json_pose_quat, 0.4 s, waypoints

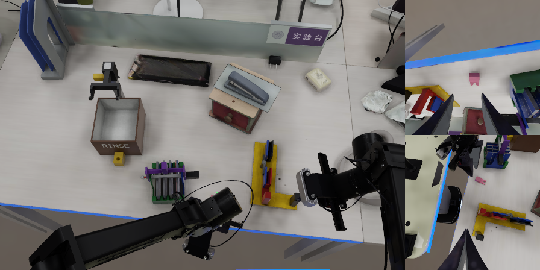R 216 -230 174, -4 63 -78, 100 6 0, 0. L 214 -22 65, 32 -17 -93, 32 94 -7, 43. Camera 1 0 953, 44 0 -90, -1 -100 -1
{"right": {"position": [0.216, -0.230, 0.174], "rotation": [0.242, -0.646, -0.687, -0.229], "gripper": 0.000}, "left": {"position": [0.214, -0.022, 0.065], "rotation": [0.173, 0.154, 0.971, -0.062], "gripper": 0.043}}

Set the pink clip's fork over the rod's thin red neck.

{"right": {"position": [0.215, -0.231, 0.174], "rotation": [0.243, -0.647, -0.686, -0.227]}, "left": {"position": [0.223, -0.014, 0.058], "rotation": [0.195, 0.154, 0.968, -0.028]}}
